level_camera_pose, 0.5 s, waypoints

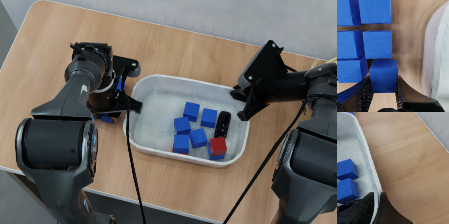R 151 890 472, -60 73 32, 57 11 82, 10. L -134 919 429, 0 100 -4, 97 -1 -24, 29. Camera 959, 0 90 43, 100 0 0
R538723368440573532557511582010 L466730357500600496597499476029

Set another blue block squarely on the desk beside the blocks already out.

R537723368440574532556511582005 L465732358499600497597500476000
